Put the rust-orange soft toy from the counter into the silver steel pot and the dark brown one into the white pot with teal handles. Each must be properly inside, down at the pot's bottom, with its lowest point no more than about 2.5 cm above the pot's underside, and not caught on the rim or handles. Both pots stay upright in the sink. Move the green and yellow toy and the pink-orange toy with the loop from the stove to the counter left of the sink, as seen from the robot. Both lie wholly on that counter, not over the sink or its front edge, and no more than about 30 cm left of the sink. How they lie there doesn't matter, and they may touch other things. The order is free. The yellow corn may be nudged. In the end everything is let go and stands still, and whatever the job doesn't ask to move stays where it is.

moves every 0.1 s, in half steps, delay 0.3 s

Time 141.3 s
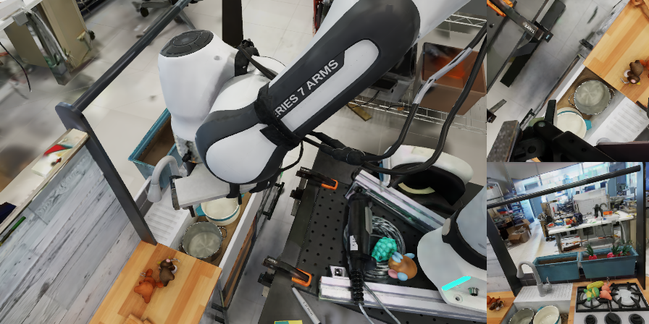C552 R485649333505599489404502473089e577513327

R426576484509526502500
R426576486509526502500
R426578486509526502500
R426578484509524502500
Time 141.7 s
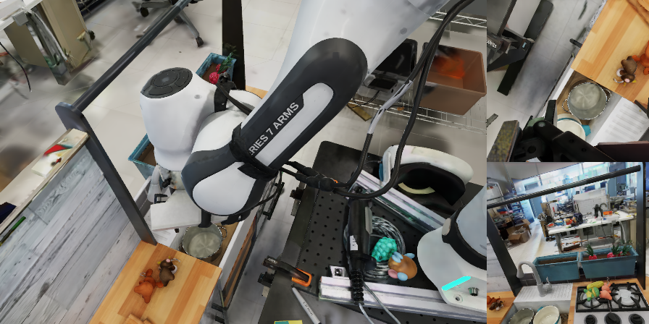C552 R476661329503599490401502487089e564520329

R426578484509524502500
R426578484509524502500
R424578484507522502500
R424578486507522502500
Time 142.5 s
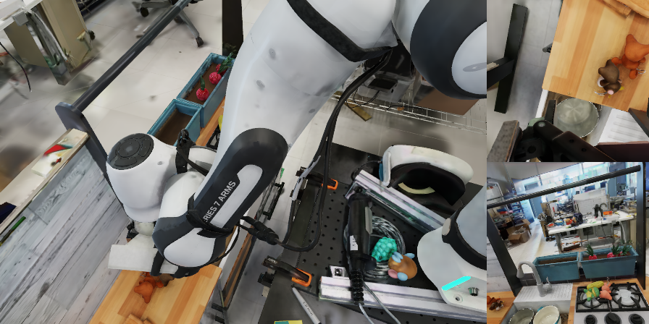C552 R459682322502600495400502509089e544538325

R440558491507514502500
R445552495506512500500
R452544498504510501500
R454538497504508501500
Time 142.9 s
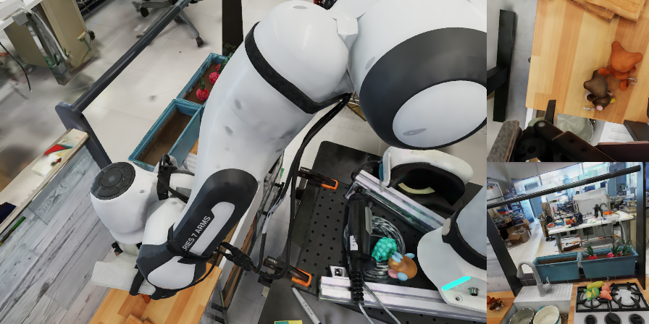C552 R451692319501600497401502516089e538547323

R467528498504506499500
R470524497504506499500
R477520498504506499500
R479518497504506499500
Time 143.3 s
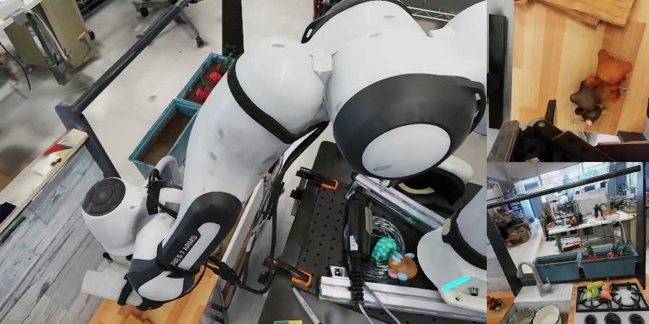C552 R445699317500600498402500520089e533555321

R481518499503506497500
R484514500503506497500
R484514500503506497500
R484514500503504497500
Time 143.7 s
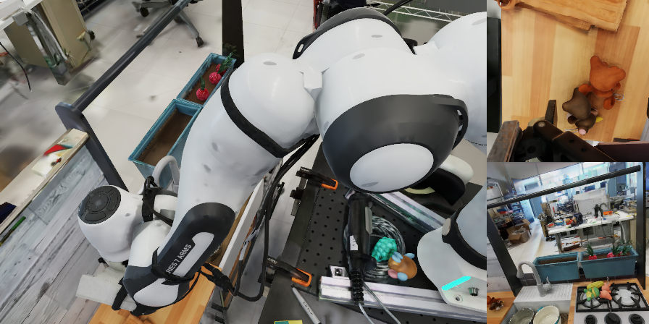C552 R442702316499600498402499522089e532559320

R485514500503504497500
R489510499
R492506500
R494502501
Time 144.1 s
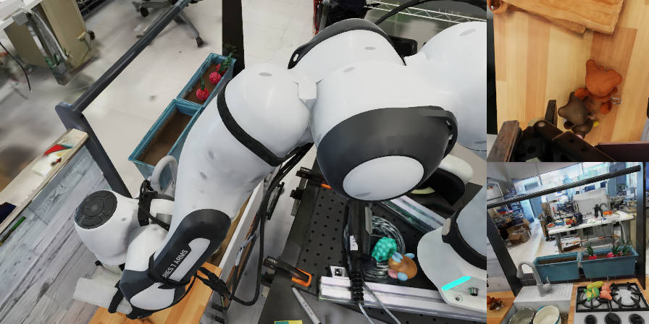C552 R441704316499600499403500523089e531562319

R497498503
R499498502
hold
hold
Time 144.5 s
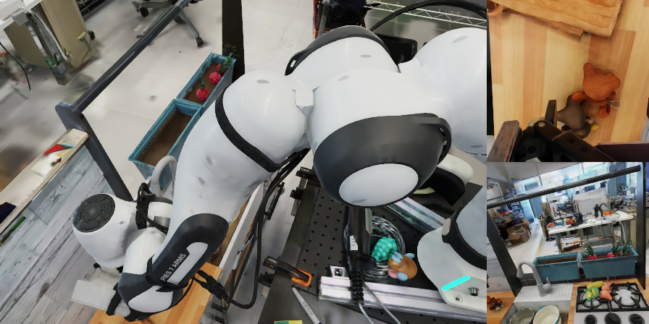C552 R440705316499600499403499523089e530564319

hold
hold
hold
hold
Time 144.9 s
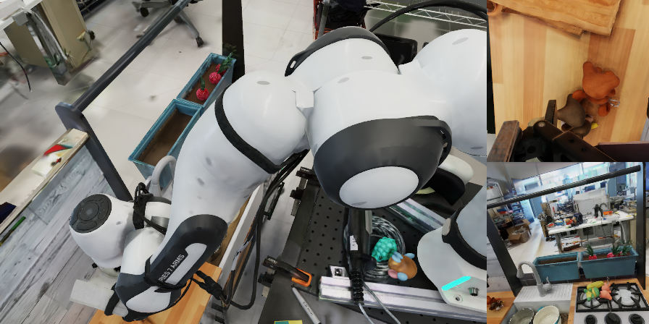C552 R440704316500600500403500524089e530564318

hold
hold
R493514504500500500480
R487530505500500500480
R485550506500500500482
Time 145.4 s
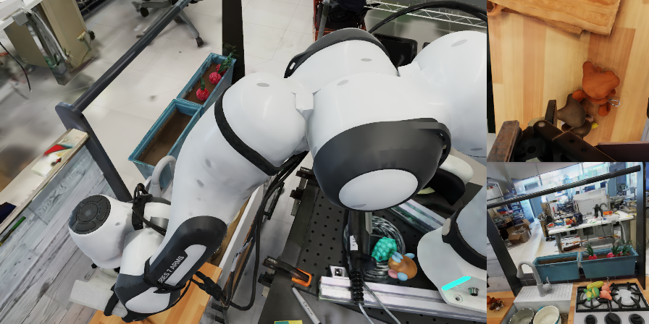C552 R440705316500600500403500525089e530565318

R487560505500500500492
R488560503
R488544501
R488534501
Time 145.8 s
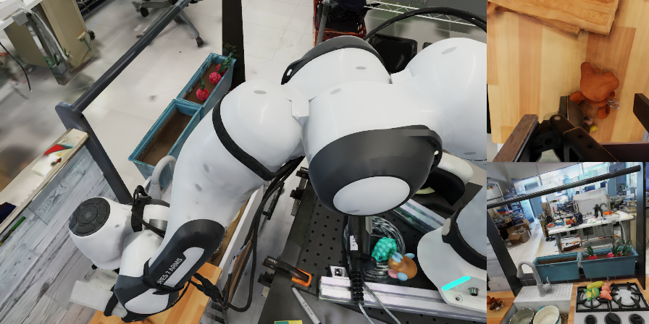C552 R439708316501600500403501525069e529567318

R487526499
R490524501
R492522500
R494520500
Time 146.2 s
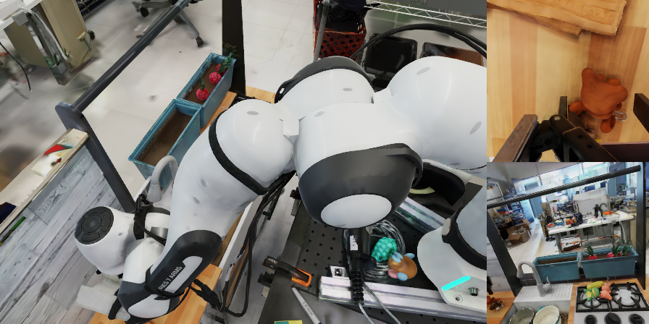C552 R438715317502600501403501525069e528574318

R494520500
R494520500
R494518500
R494514500
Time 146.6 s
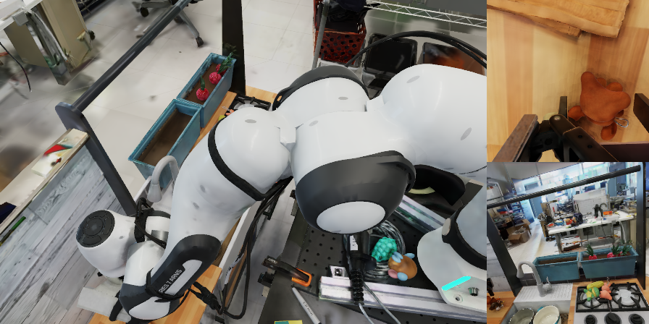C552 R438719317502600501403502525069e527577318

R494508500
R494504500
R494500500
R494500500
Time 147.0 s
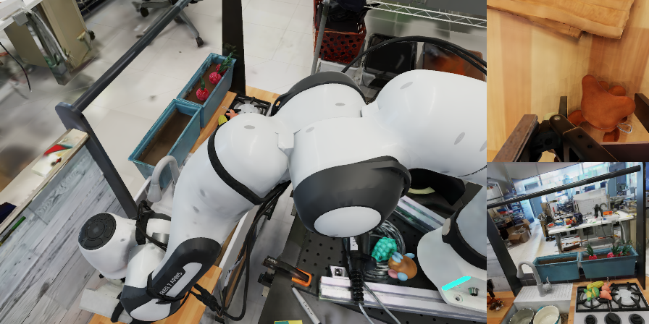C552 R438721317502600501403502525069e527579318

R496500499
R496502499
hold
hold
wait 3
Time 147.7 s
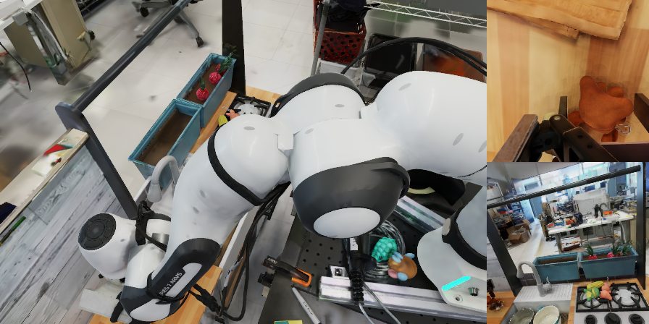C552 R438721317501600501403501525069e527580318

R500498500498500500460
R500498500498500500460
R502498500498500500460
R502498500498498500460
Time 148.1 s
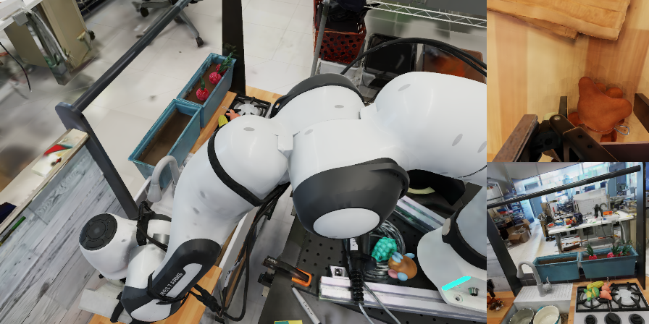C552 R437721317501600501403500525067e527580318

R502498500500498500460
R504498501500500500462
R504498501500500500470
R504498501500500500470
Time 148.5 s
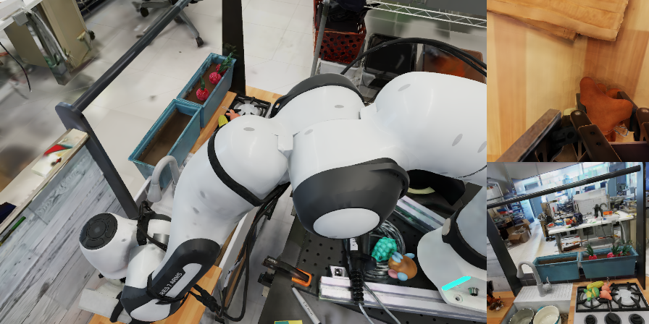C552 R437721317500600500403500525034e527580318

R504500501500500500470
R504498501
R504498501
R504498501
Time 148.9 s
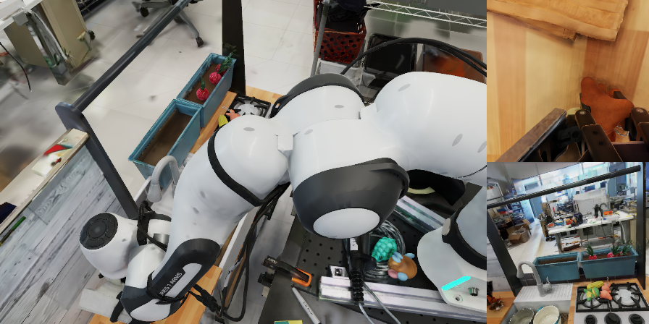C552 R437721317500600500403500525031e527580318

R504498499
R502496500
R502496500
R502496500
R502496500
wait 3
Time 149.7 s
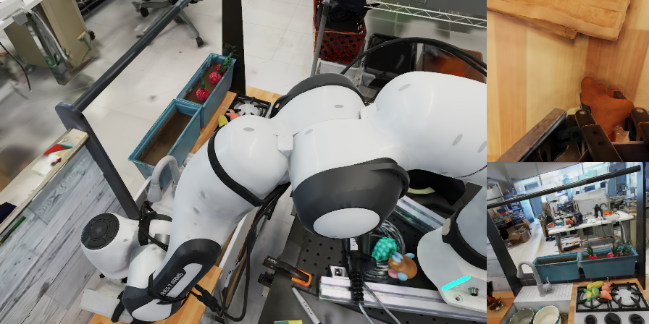C552 R437721317500600500403500525031e527580318

R500478500
R500458500
R500438500
R502424500
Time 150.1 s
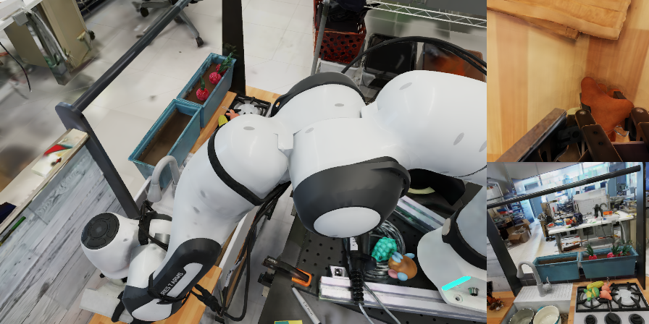C552 R437721317500600500403500525031e527579318

R506428499
R510438499
R514460498
R514480498
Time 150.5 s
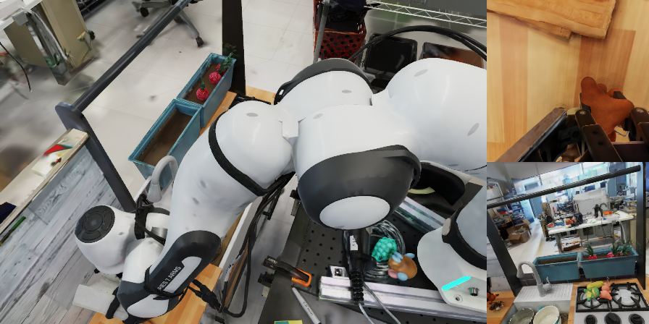C552 R436712317498600500403498525031e528573318

R512494499
R508500500
R506500499
hold
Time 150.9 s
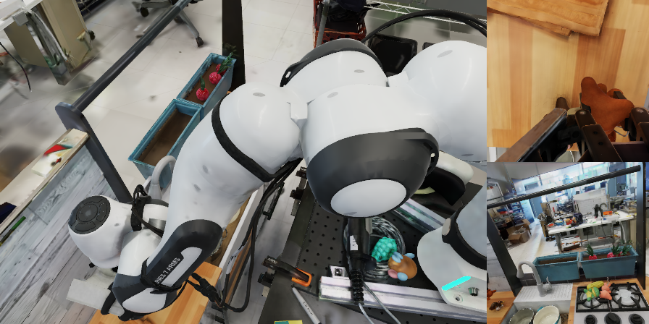C552 R437707317498600500403498525031e529567318

hold
hold
R496498501
R496500501
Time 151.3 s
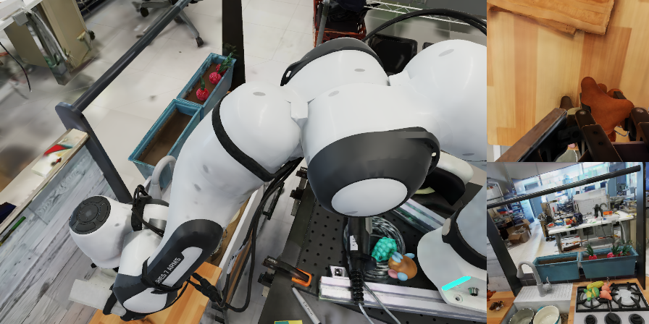C552 R438707317500600500403500525031e529567318

R496500501
R496502501
R496502501
R496502501
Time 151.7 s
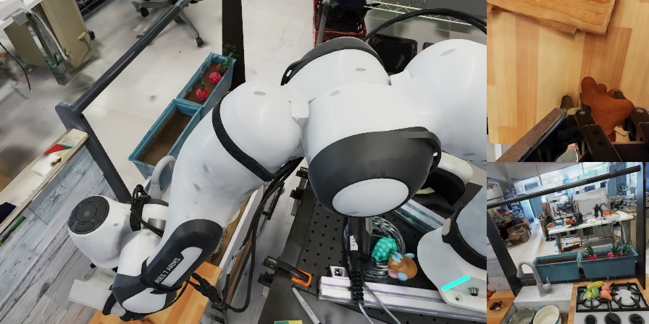C552 R437706317500600500403500525031e529567318

R498502500
R498504499
R498504499
R498504499
R498504500
R498504500
R498504500
R498504500
R498504500
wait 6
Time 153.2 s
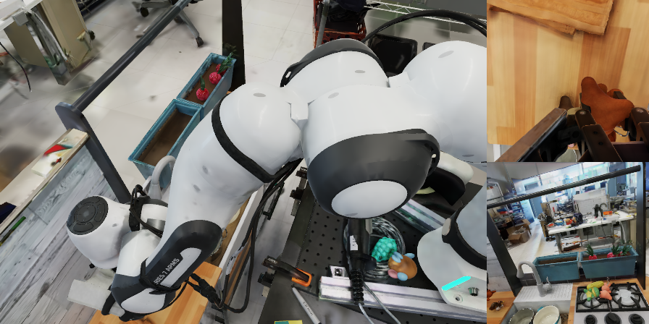C552 R437707317500600500403500525031e529567318

R505482503
R510464506
R536462520500496498490
R564464531500492498490
R586478546500486498490
R597488556498484500490
R595496564499480502490
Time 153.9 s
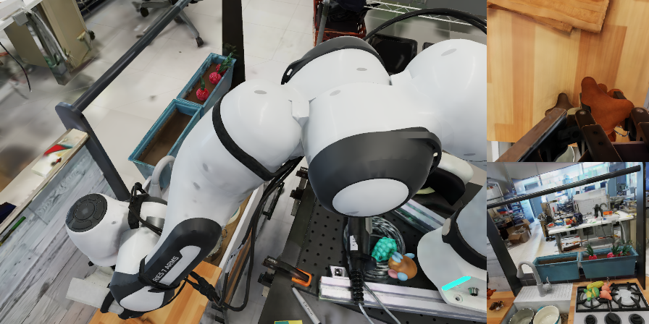C552 R438706318500600501403500524031e529566318

R590500568499478502490
R582498570499476502490
R576498569499474502490
R569498569499472502490
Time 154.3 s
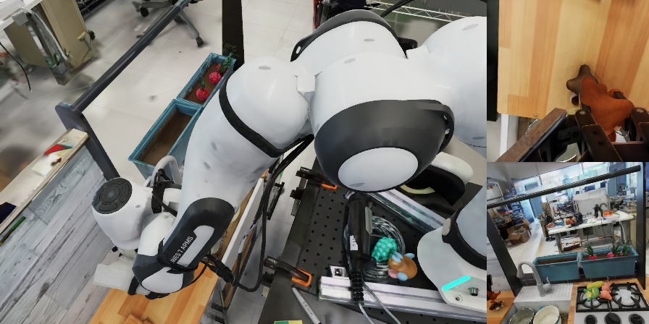C552 R448707327502600500401501516031e531560323

R567498568499472504490
R564502566499472504490
R562504565499472504490
R558520555499474504490
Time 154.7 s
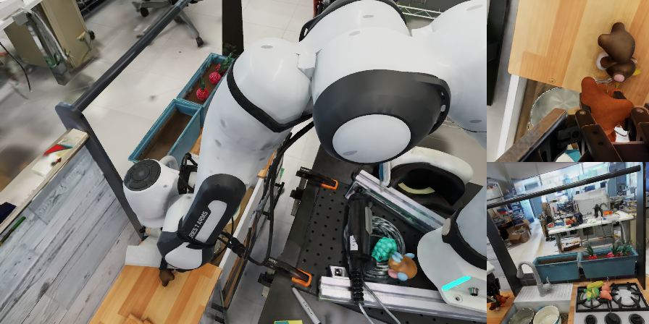C552 R459710341502600500400502503031e533558330

R549532547499476504490
R536554528499482504490
R524576512497486505490
R510590499497490505490
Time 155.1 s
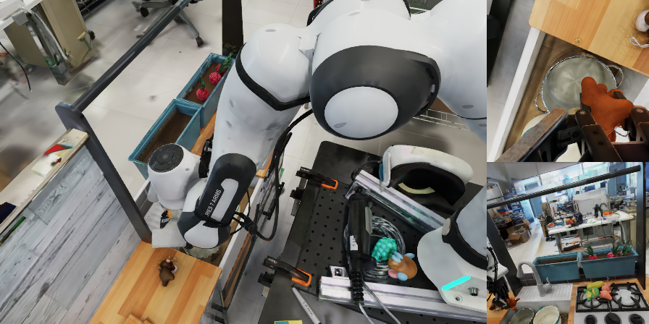C552 R466714352502600501400502493031e534559336

R498596492498492507490
R488572493500494506490
R483566492500496506490
R484556494500496506490
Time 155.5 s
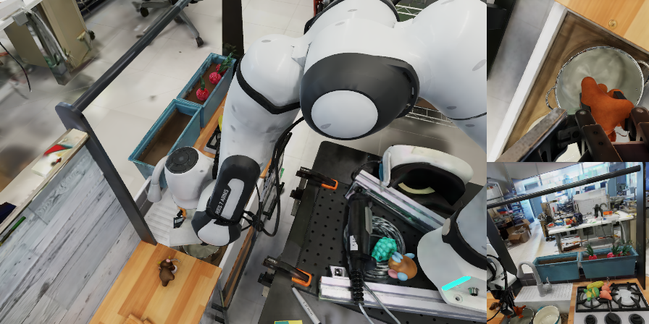C552 R471724356503600500401503488031e533564340

R484552494500496506490
R486538493500496506490
R486534493500496506490
R486530493500496506490
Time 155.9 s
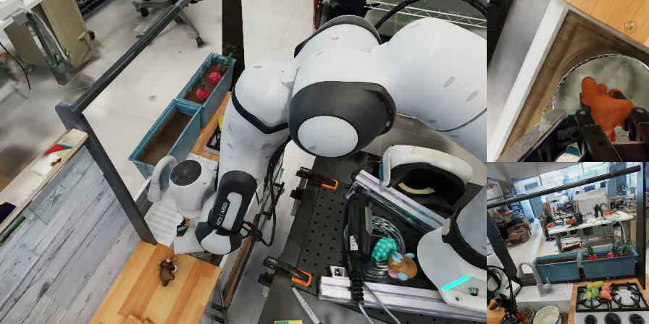C552 R472735355503600500401503487031e531574341

R486526493500496506490
R488524493500496506490
R490520492500498506490
R490520492500498506490
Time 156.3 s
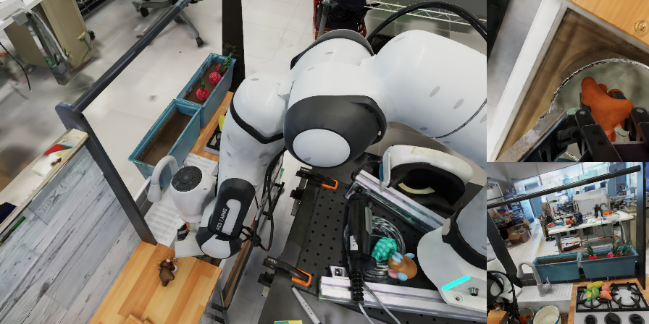C552 R471739355503600500401503487031e530579341

R490520492500498506490
R490518494500498506490
R490514494500498506490
R490508494500498506490
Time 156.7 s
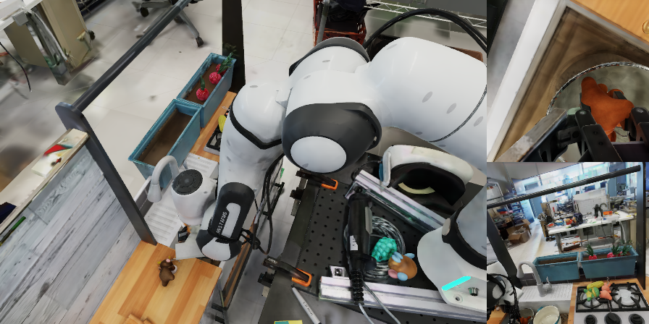C552 R471742355503600500401503487031e530582341

R490504494500498506490
R492500494
R492500494
R496500493
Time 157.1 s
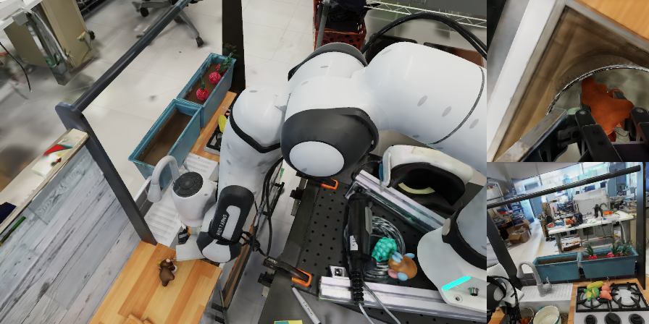C552 R471744355503600500401503487031e530584341

R499500494
R501498496
R504498499
R504498499
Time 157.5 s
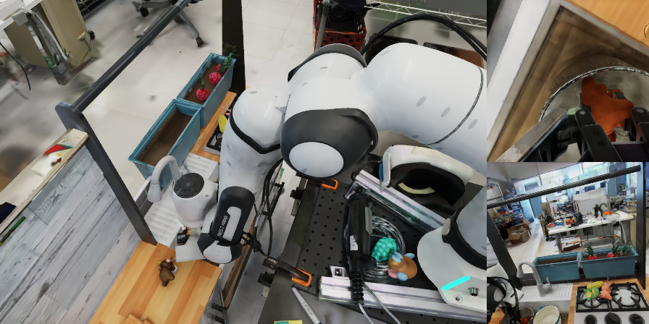C552 R469744355500600500401500485031e530584341

R506498499
R503498497
R503496497
R502496500
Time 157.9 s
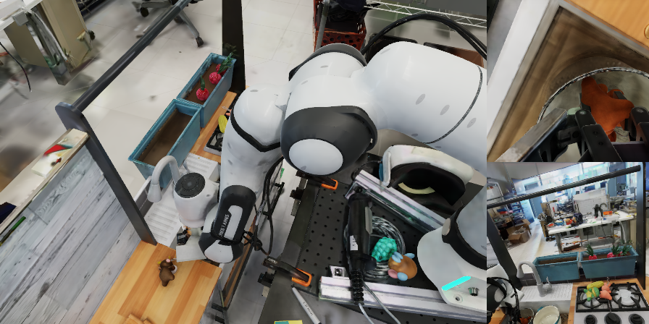C552 R469744355500600500401500485031e530584342

R502496500
R500496500
R500496500
R500496500
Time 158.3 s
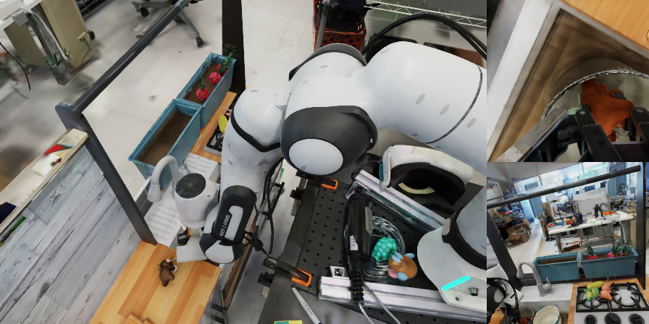C552 R470744355500600500401500486031e530584342

R500496500
R500496500
R500496500
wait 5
R500500502501500498520
R500500502501500498520
R501500504501500498520
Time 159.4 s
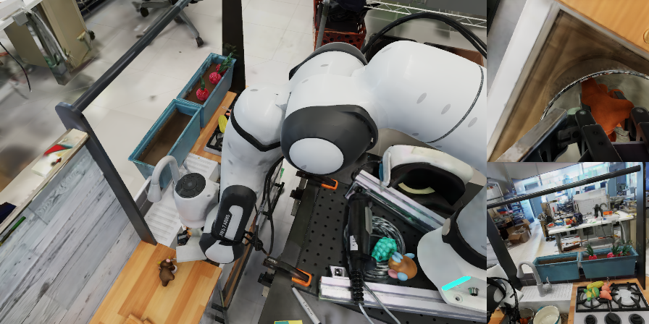C552 R470744354500600499401500486031e530584342

R501500504500500498514
R503500503500500498505
hold
hold
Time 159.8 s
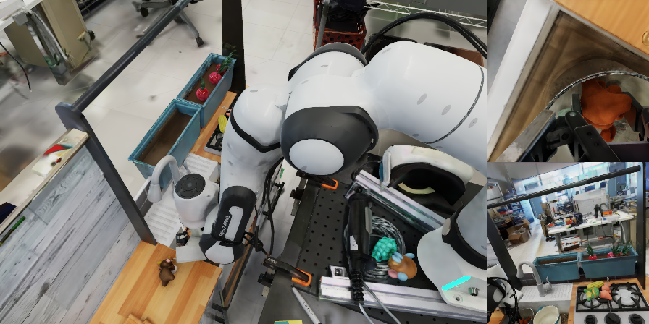C552 R470744354500600500401500486051e530584342

hold
hold
hold
R498482500
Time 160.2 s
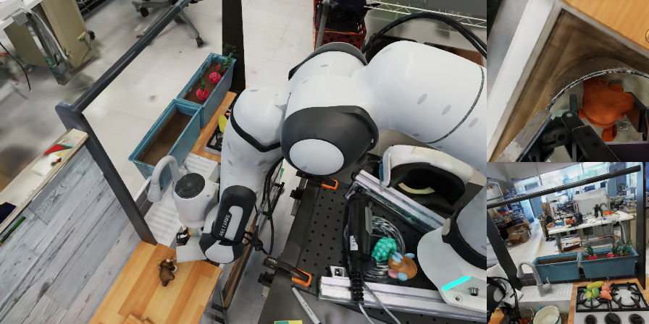C552 R470744355501600500401501486051e530584342

R498464500
R506438507
R516420514
R537422532500496500500
R553430546
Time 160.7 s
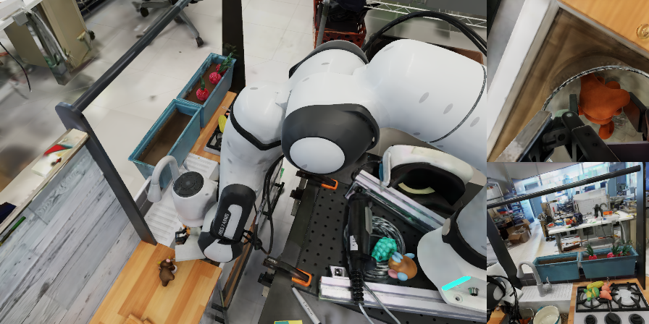C552 R469741355500600500401500486051e530580342

R561444561498492499500
R561454567498490500500
R554458573499488502500
R547460571499488502500
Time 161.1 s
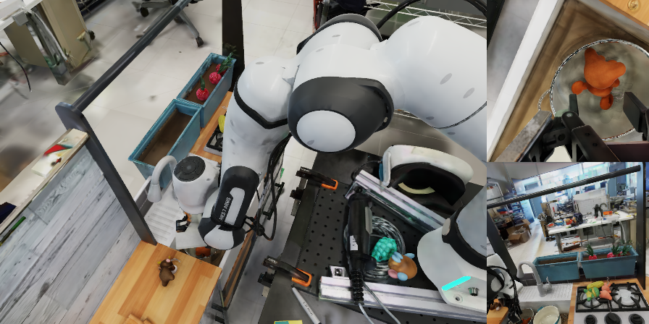C552 R473731361501600501401501486051e533572345

R541462570499486504500
R536462567497486505500
R532462568497486505500
R530462569497486505500
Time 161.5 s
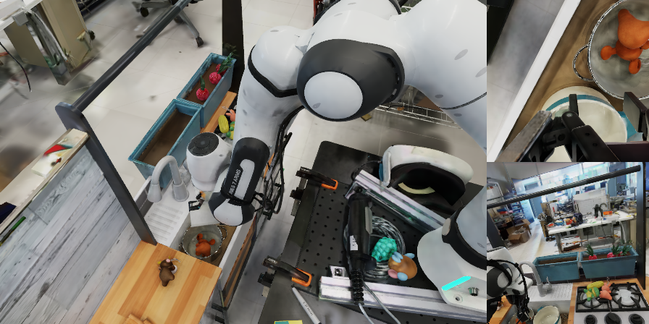C552 R481726374502600501402502483051e537565352

R528462569497484503500
R526462570497484503500
R522462571497484503500
R518462572497484503500
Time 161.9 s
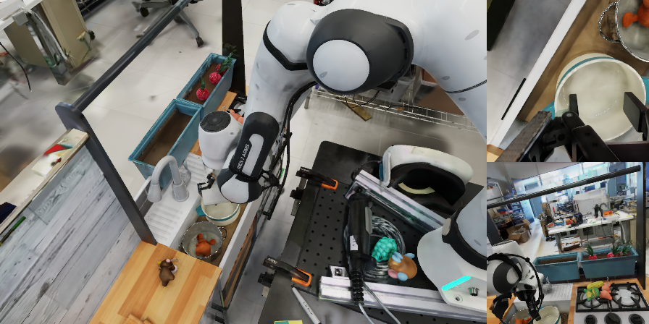C552 R486721386501600501403501478051e542561359

R515462575499484502500
R509464576499484502500
R502466580499484502500
R498468581499486502500
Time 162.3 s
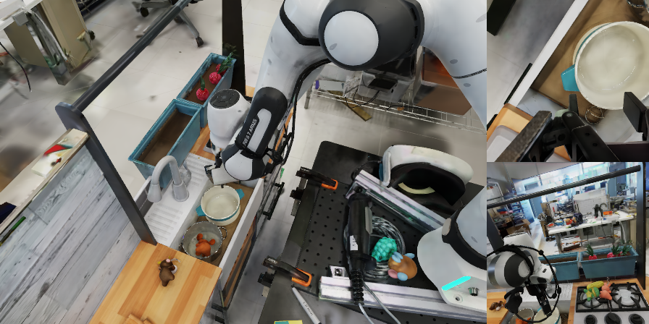C552 R491716399501600501404501472051e548558365

R493470584499486502500
R491470587499486502500
R489472587499486502500
R487472588499486502500
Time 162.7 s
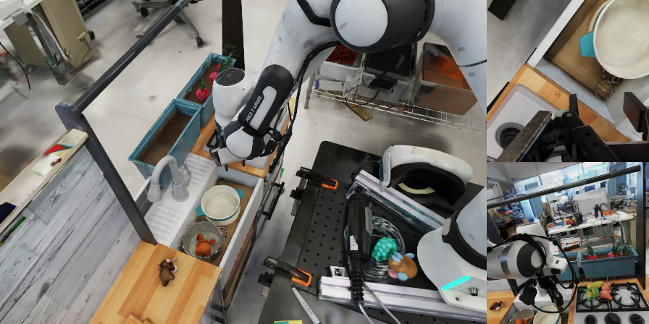C552 R493710411501600501405502468051e553556370

R487474588499486502500
R485478586499486502500
R483490564497490505500
R483496556497490505500
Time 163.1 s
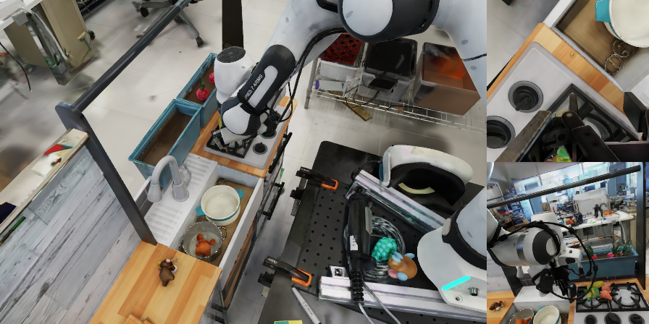C552 R493705422502600501407502464051e556556373

R482504550497492505500
R481506548499492504500
R481510538499494504500
R481510532499494504500
